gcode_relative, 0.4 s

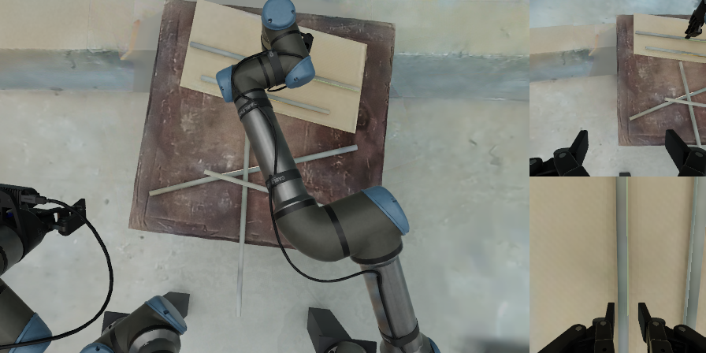R 845 -20 52, 1 0 -100, -98 17 -1, 30. L 376 357 422, 47 -3 -88, -2 -100 3, 88. Camera 366 -53 1231, 12 2 -99, 11 -99 -1

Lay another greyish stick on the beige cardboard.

T1 G91 G1 X-102.7 Y-20.7 Z21.4 A1.1 B-0.4 C0.0 S37.5
